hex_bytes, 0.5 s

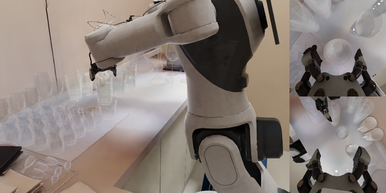R -57 259 1400, -52 76 -38, -60 0 80, 108. L -207 371 1262, -19 86 47, 93 0 37, 108. Camera 509, 0 35 94, 100 1 0

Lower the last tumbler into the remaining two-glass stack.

80080080080080080018C8897E86947FB8017FD18C
